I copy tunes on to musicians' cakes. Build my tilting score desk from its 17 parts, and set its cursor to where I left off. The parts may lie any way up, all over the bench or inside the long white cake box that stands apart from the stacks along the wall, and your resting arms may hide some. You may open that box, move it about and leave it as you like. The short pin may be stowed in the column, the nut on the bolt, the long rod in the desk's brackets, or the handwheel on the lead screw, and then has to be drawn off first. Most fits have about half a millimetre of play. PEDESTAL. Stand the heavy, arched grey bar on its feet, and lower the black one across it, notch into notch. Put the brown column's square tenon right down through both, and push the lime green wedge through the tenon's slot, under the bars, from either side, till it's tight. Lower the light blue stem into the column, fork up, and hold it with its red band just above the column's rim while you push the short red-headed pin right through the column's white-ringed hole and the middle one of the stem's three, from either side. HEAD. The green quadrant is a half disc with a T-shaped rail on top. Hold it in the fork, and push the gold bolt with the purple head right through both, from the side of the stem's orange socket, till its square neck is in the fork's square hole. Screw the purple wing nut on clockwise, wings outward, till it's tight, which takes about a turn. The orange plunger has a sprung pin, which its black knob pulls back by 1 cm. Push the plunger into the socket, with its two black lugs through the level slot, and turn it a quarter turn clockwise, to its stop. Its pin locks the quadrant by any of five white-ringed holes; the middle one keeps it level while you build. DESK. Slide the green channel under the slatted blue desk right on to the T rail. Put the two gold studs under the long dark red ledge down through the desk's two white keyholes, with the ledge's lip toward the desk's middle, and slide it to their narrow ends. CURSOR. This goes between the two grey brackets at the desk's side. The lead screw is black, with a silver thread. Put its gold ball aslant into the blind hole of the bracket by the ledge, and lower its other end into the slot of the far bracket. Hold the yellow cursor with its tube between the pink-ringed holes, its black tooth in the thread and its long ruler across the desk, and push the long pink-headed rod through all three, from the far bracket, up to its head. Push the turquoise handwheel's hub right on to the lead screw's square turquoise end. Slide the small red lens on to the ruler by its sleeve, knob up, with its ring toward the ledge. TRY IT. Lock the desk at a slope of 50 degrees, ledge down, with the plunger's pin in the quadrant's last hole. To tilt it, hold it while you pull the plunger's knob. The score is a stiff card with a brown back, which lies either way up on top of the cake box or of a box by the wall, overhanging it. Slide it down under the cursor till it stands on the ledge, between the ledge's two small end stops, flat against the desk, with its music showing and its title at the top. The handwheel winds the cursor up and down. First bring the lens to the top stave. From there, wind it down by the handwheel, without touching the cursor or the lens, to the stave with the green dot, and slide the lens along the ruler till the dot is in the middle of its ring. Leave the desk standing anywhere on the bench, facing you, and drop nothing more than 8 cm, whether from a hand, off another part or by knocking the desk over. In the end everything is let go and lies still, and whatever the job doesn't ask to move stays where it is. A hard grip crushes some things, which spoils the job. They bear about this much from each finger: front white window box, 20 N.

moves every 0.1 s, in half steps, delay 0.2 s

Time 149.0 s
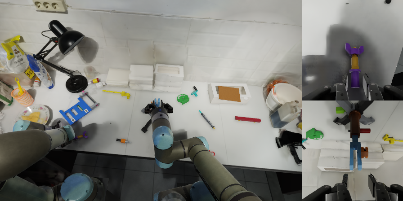C556 R512693380496551586400500496039 L389758354543588519540500408031

hold
hold
L500500500500500500469
L500500500500500500469
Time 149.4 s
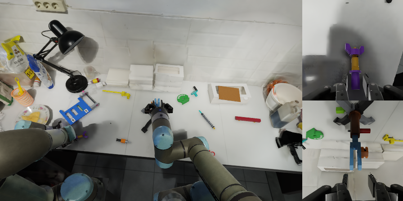C556 R512693380496551586400500496039 L389759354543588519540500408031

L500500500500500500471
L500500500500500500485
L500500500500500500485
L500500500500500500485
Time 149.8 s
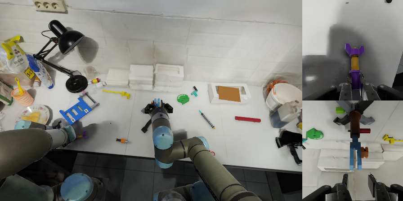C556 R512693380496551586400500496039 L389759354543588519540500408015

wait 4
L500492500
L500482500
L500460500
L500446502
L500436502
L498436502
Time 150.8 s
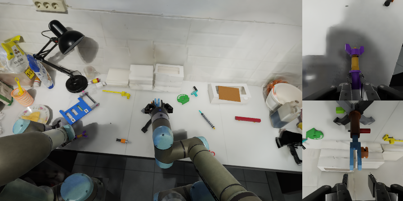C556 R512693380496551586400500496039 L389753354543588519540500408015

L498458502
L498482502
hold
hold
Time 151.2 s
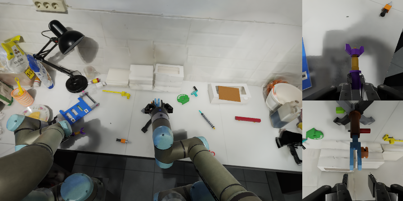C556 R512693380496551586400500496039 L389745354543588519540500408015

L506496506
L525490519500504502490
L554482537502510502490
L585474554504516504490
L613464562506518502490
L641456563506520502490
